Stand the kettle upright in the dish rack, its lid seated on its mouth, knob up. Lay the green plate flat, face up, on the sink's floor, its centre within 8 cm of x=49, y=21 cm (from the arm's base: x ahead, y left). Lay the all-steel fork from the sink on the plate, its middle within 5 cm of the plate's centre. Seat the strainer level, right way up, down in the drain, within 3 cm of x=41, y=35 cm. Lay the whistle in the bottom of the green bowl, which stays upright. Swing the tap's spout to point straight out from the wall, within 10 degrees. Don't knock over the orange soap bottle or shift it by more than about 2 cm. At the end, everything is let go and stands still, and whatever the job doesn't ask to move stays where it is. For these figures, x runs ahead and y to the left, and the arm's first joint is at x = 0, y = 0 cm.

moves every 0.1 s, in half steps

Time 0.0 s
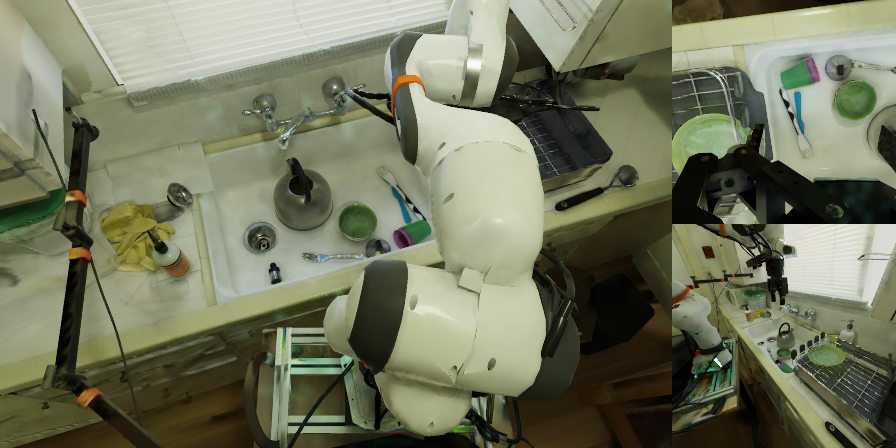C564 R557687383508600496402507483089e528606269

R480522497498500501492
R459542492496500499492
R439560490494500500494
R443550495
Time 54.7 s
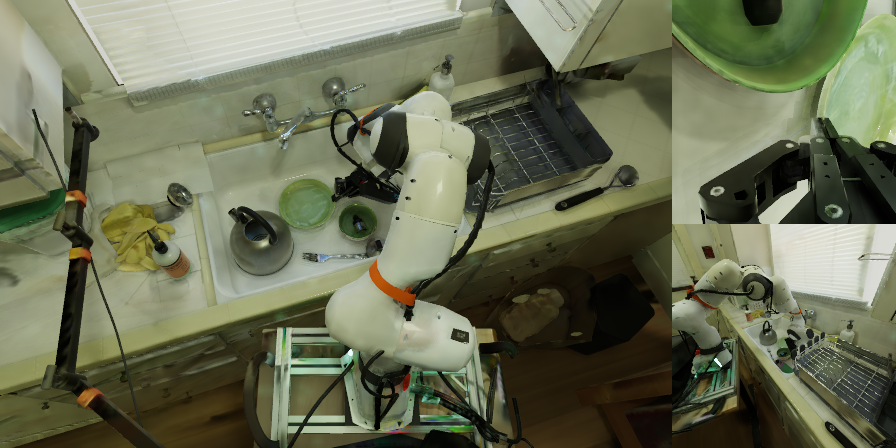C564 R496808421436575485426434487008e541661363

R503500497500500500514
R497496499500500500506
R494492502
R494492502
R494492502
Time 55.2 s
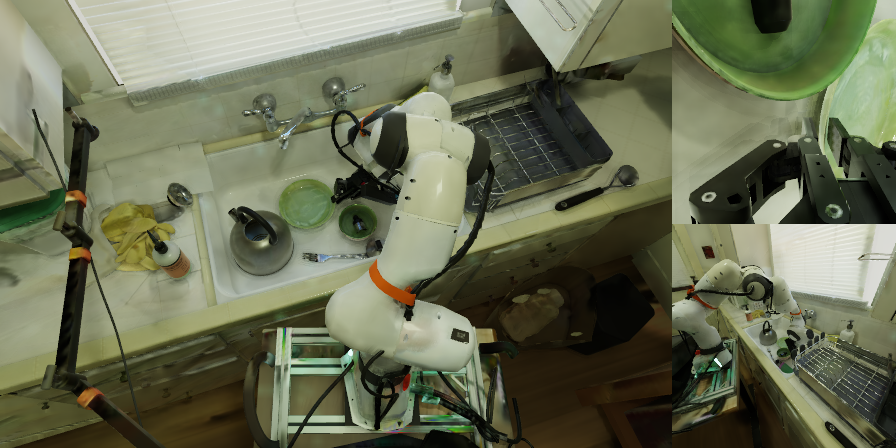C564 R497809420436576485425435487017e541661363

R494492502
R497492503
R497492503
R499492503
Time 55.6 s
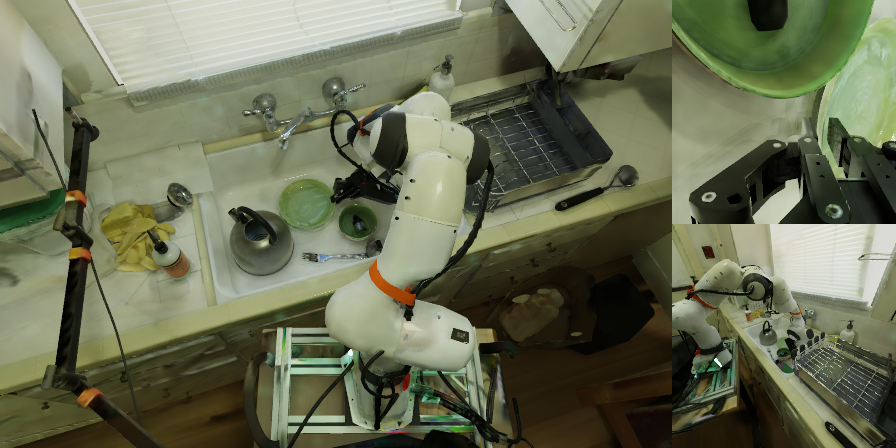C564 R496809420436576485425435487017e541661363

R512462504
R525434506
R521394499
R516366486497500499500
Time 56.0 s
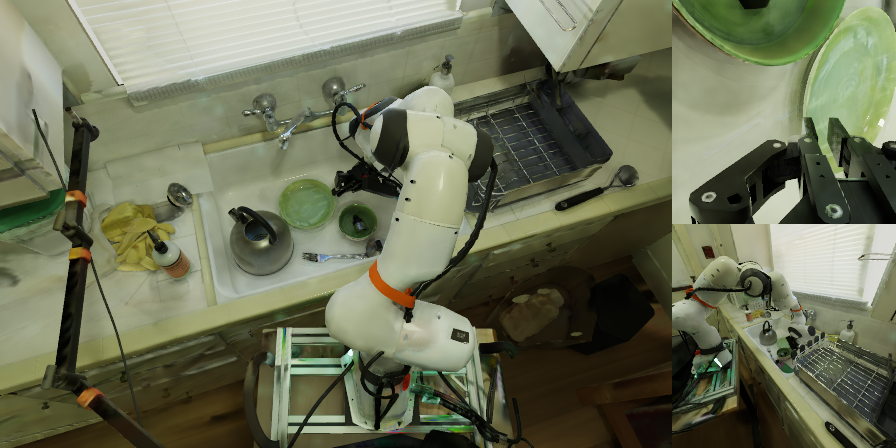C564 R497801424436576487426435485017e540655361

R491366458500492489510
R469378433504484482510
R443396408507476472518
R428412396510472464510
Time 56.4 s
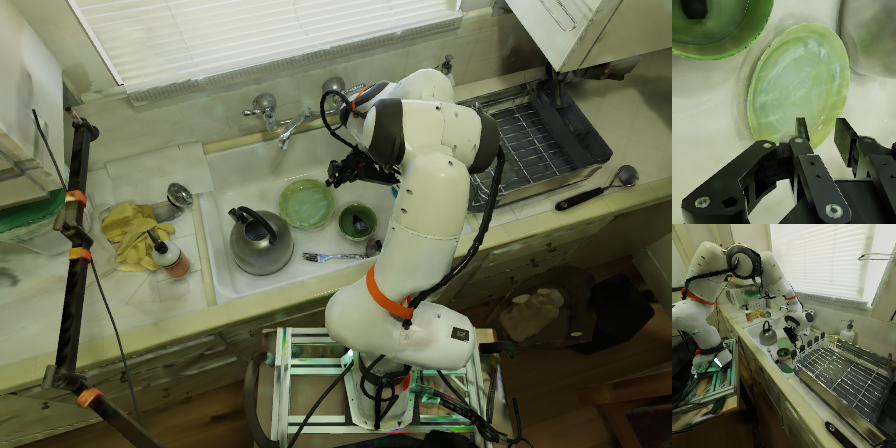C564 R492783419442580484424440476033e535639353

R426420395515472460516
R430420396519472459508
R440416400519472459511
R448410404521474458500
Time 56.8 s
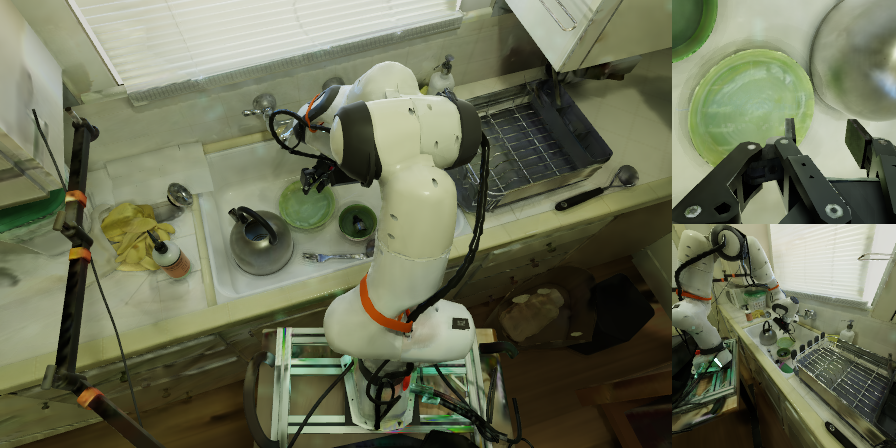C564 R478772406461590483420458457047e522625341

R453406411524474459500
R456404414524476461500
R453410417524476461500
R450416422527476463500
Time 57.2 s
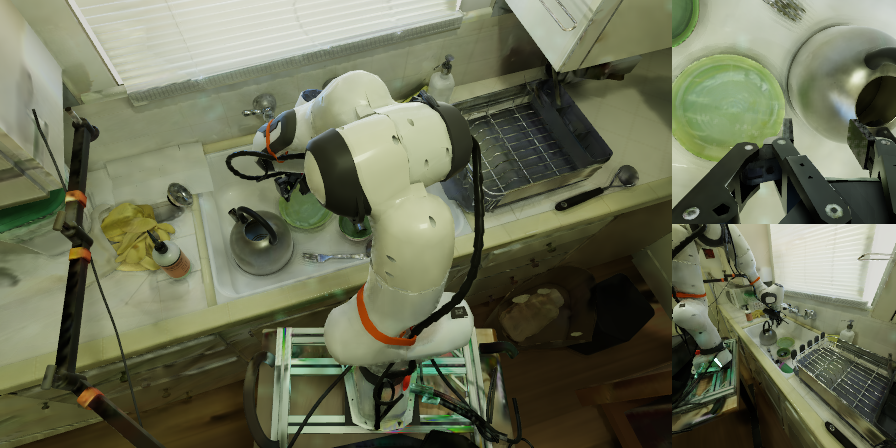C564 R467759394481598489422478441048e515614324

R446432434526478467500
R443446444526480471500
R450462456522484477500
R446472462520486480500
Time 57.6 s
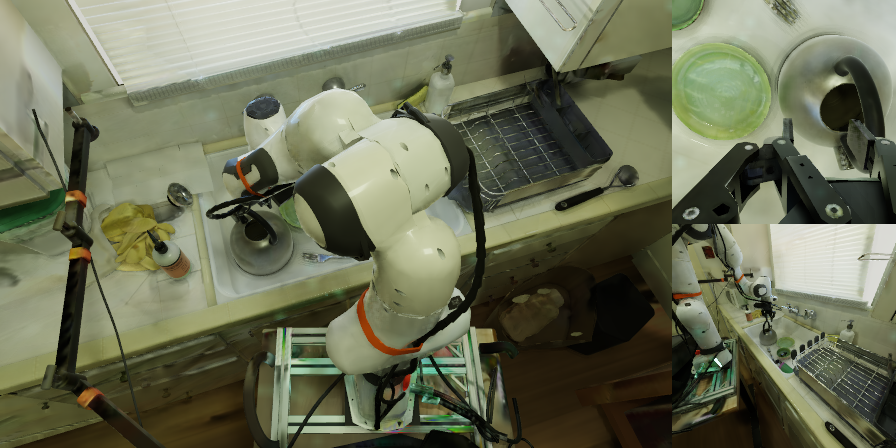C564 R457750386496600500429497430048e512609313

R441480466518486481500
R440484469517486481500
R453490477512490485500
R460490483509492488500
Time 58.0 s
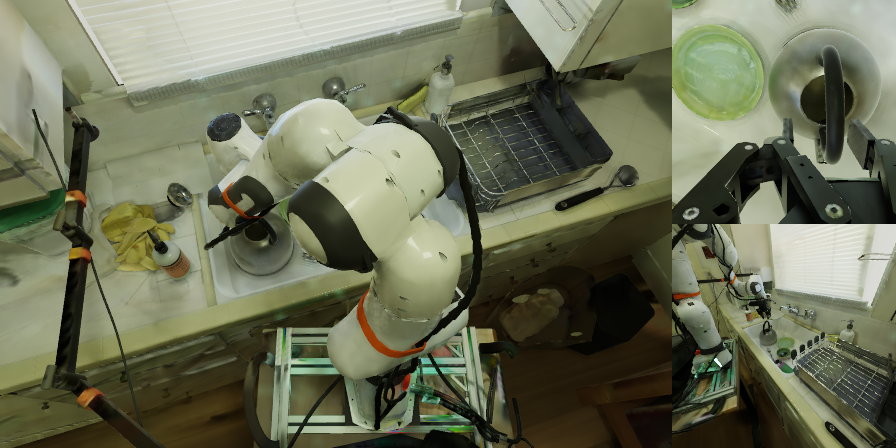C564 R448748381504600509435509424048e509609310

R467490491509494488500
R469492492506494487500
R469494492506496487500
R472496493505496490500
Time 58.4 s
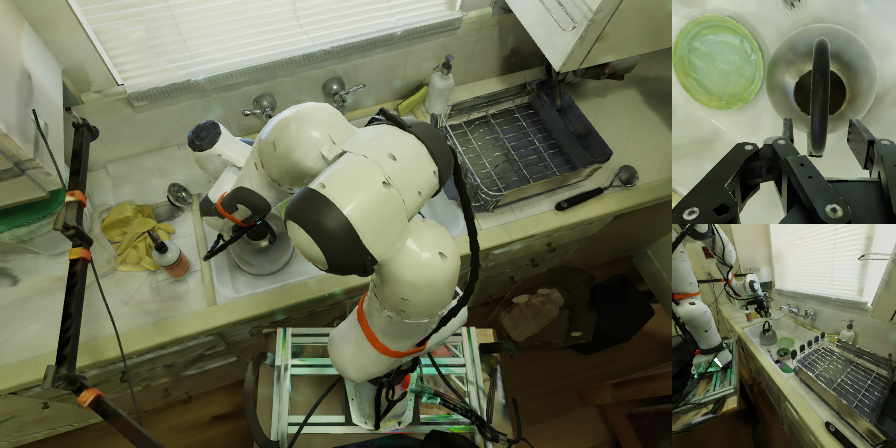C564 R443746379507599513440515422048e508609309

R475498496504498492500
R478502497504498492500
R480504499501500491500
R480504497501500491500
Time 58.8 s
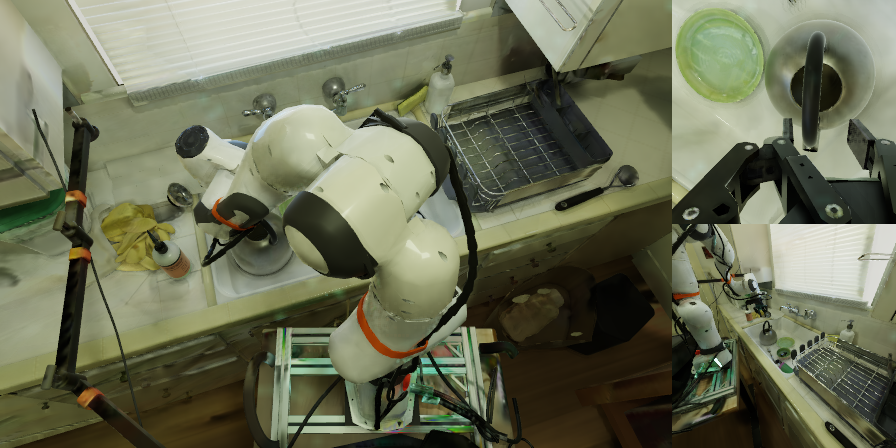C564 R440744378509598516442518421048e507609308

R480506499502500493500
R483508500502500493500
R490510502
R492510503
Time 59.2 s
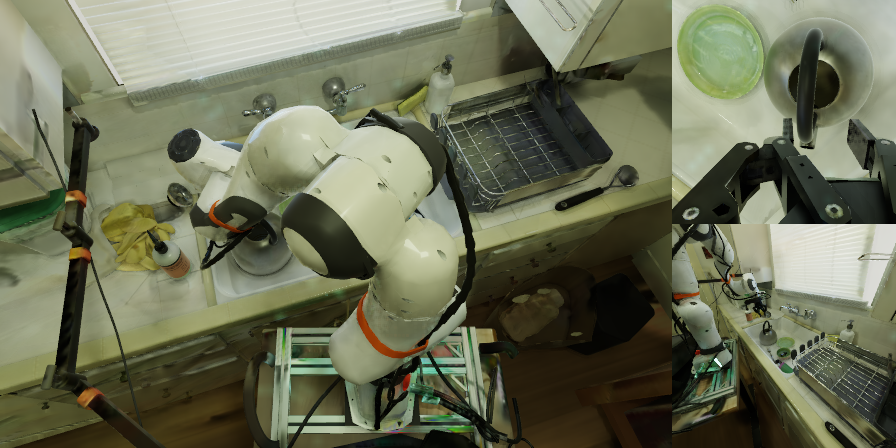C564 R439744377511598518443520420048e507609308

R495510504
R495510504
R495510504
R495510504
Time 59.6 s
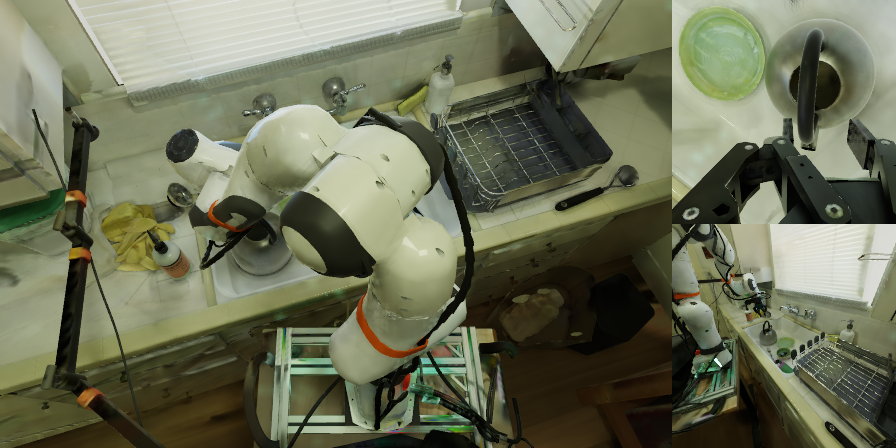C564 R439745378512598517443521421048e506609309

R494508502
R496504501
hold
hold
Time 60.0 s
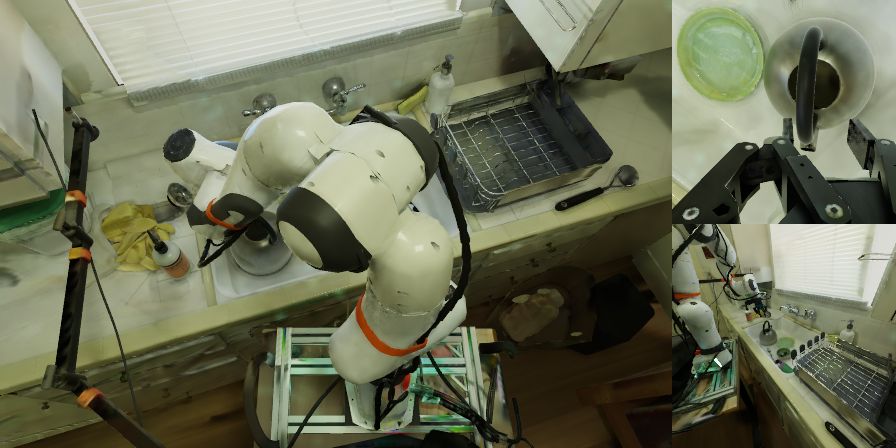C564 R438746378513598517443521421048e505610311

hold
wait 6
R512526504511498500500
R520554508520498501500
R519560506520498503500
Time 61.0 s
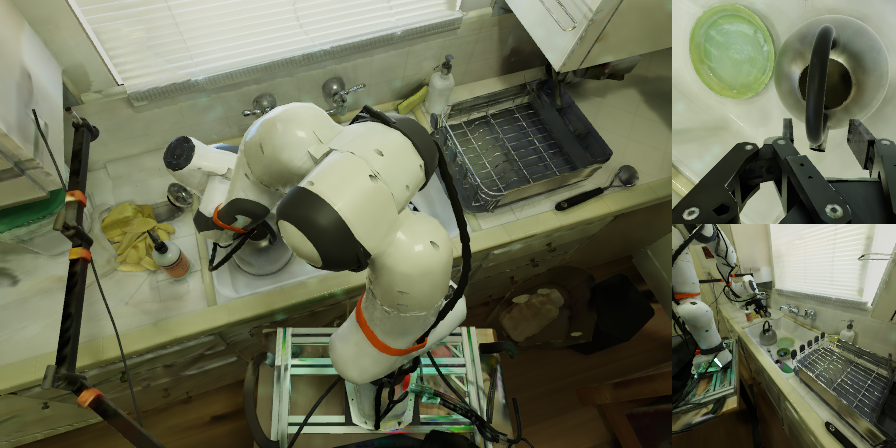C564 R440748380514596524444528422048e505610312

R513572502515498505500
R510572503511498507500
R505568507506500506500
R501564508500500506500
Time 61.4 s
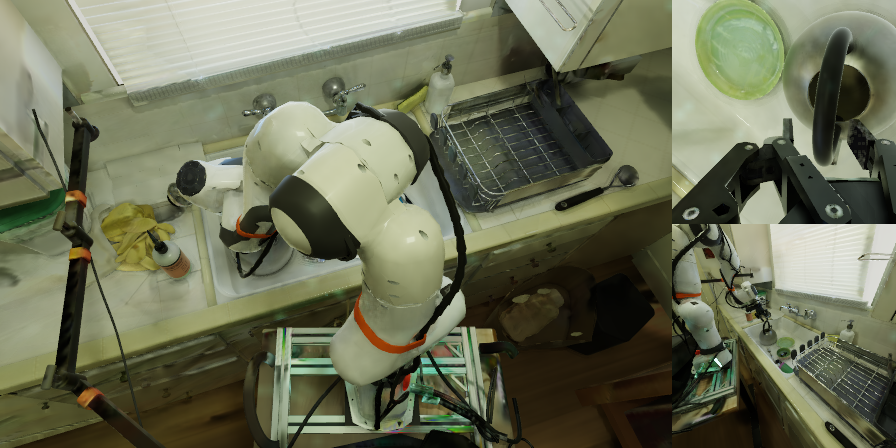C564 R442756381514594531444533424048e503612316

R497546503498500507500
R492530503498500505500
R489518504498500505460
R486512503498498505460
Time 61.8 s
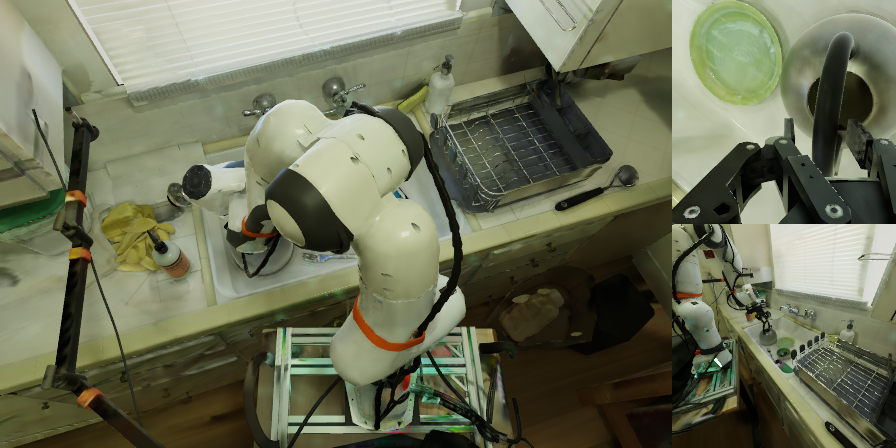C564 R443760381514594530444533424042e501614318

R488510502498498505460
R489512500498498505463
R492512501499498504471
R494508502499500503480
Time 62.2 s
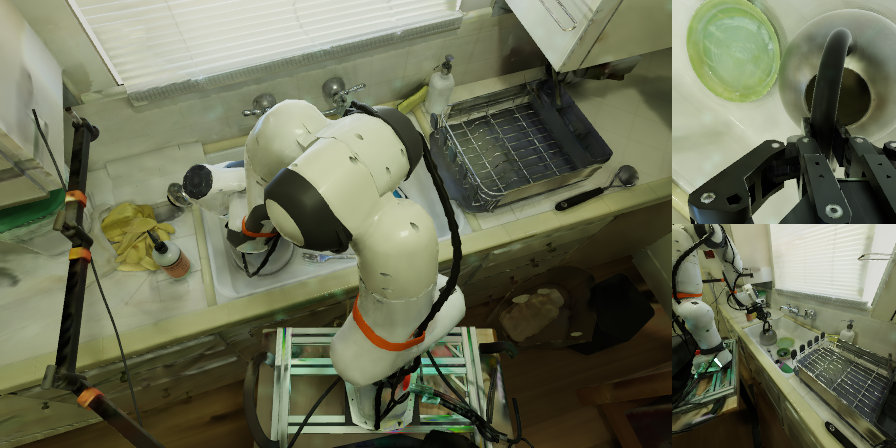C564 R442760381513595530444532424019e501614318

R496508499499500503481
R496508499499500503481
R496508499
R495508498
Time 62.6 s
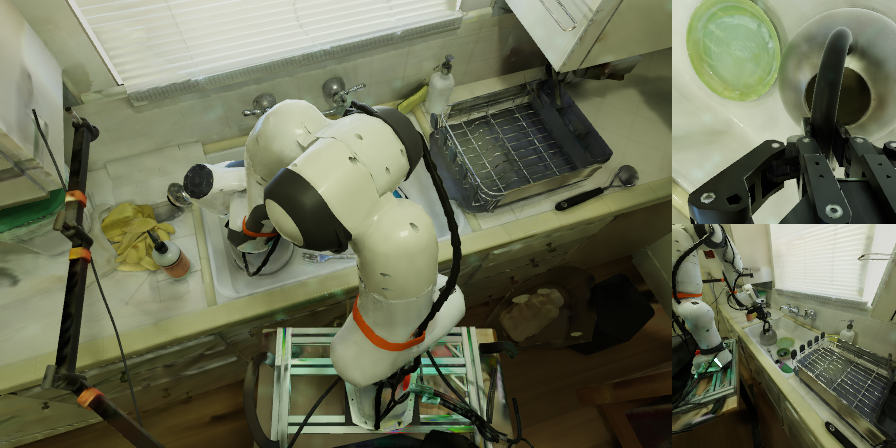C564 R442760382512595530444532424019e501614318

R497508497
R497508497
R497508497
R497508497
R497484497
R497460497
R497430497
R497402497
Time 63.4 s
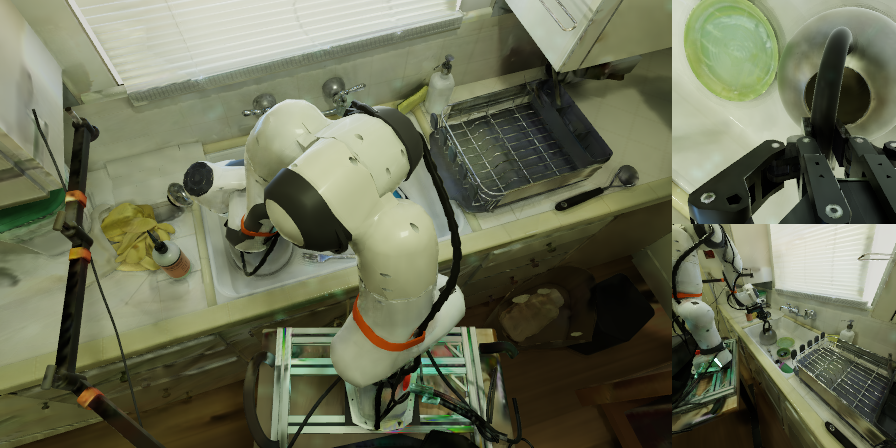C564 R441759381511595529442530424019e502613317

R499358498
R508322499
R519346499504498494490
R525384497504498494490
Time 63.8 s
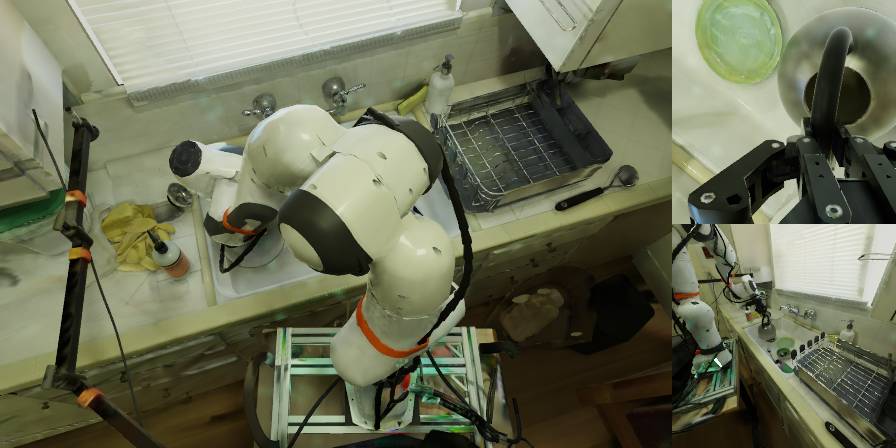C564 R438743382509595529442529424019e506609309

R529428492502498493490
R529458487500498494490
R529470487498498494490
R528468488498498494490
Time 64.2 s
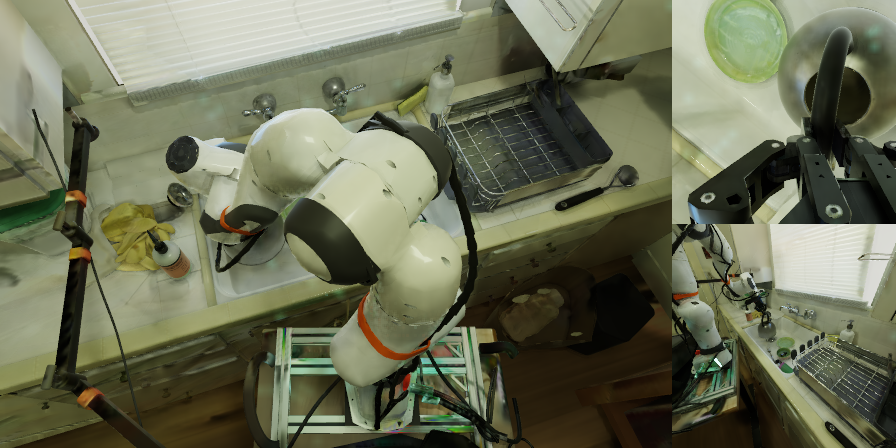C564 R439740382511595529442530424019e508608306

R523466492
R514466497
R506472500
R503482501
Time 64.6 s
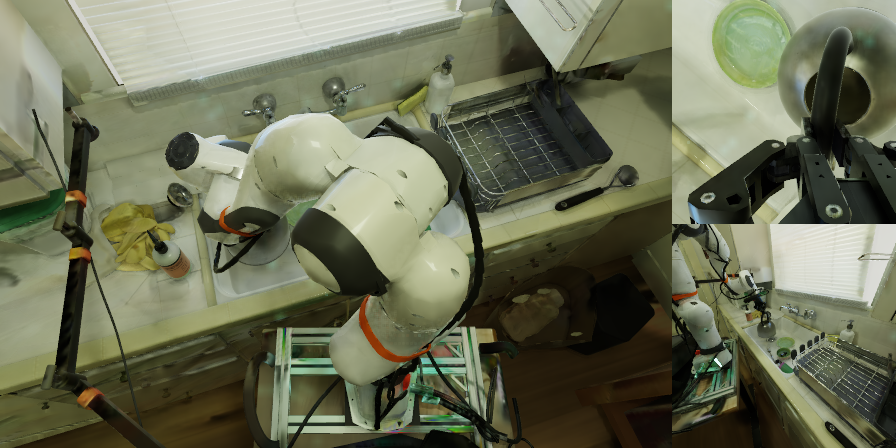C564 R442736381512595529443531424019e510607303

R501494502
hold
R497506503
R494506502
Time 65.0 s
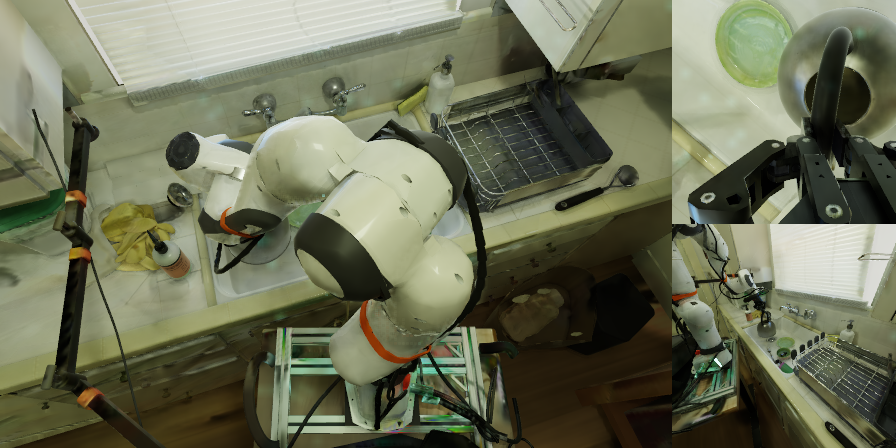C564 R442735381512595530443531424019e511606301

R494506502
R494506502
R494506502
R494506502
R492504503
R493502505
R493500505
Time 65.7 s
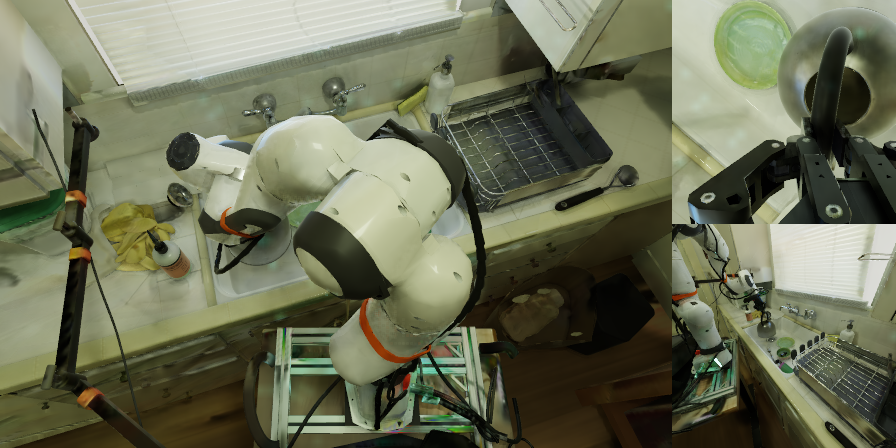C564 R443736381512595529443531424019e511607302

R493500505
R493498505
R495500504
hold
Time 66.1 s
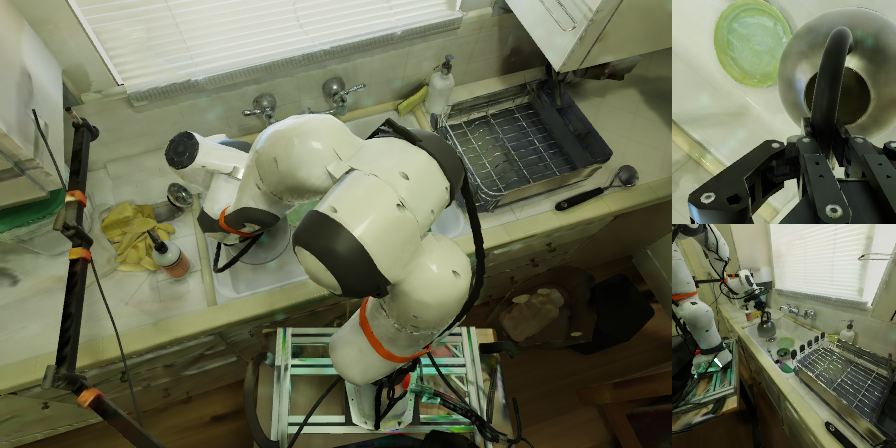C564 R442736381512595529443531424019e511607302

hold
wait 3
R540474498
R578448497501504502490
R615422494
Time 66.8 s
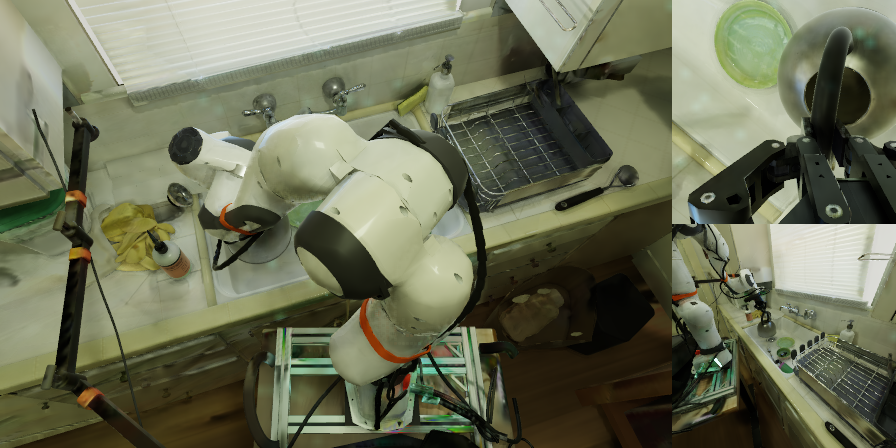C564 R445734382511595528442529424019e512606300

R643402488503506501490
R618420480
R622420473
R625422469501504497490
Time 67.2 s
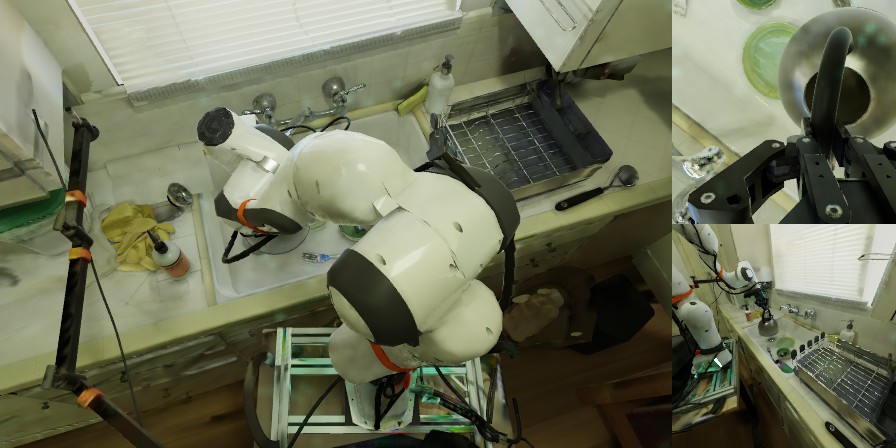C564 R460723384511595529440530426019e522604287

R639418473499506498490
R650412479499506498490
R652412485499506498490
R651414488498506501490
